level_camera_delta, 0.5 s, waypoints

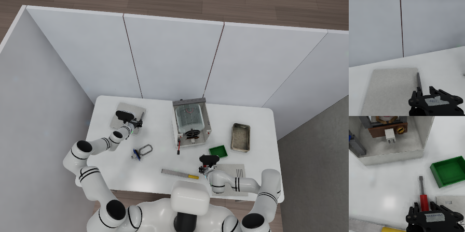R 208 1252 232, -1 93 37, 100 0 3, 33. L -196 1176 500, 17 77 62, 97 0 -26, 26. Camera 1269, 2 91 41, 100 -2 0

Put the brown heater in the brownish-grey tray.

R475433537517497501501 L500500500
